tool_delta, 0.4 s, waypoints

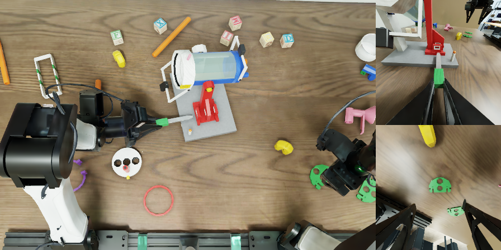R 399 759 137, 0 100 0, 74 0 67, 85. L -55 824 276, 94 29 20, 22 -5 -97, 17. Camera 856, 3 95 32, 100 -4 0

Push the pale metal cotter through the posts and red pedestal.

R500500500500500500501 L511497505501502507483
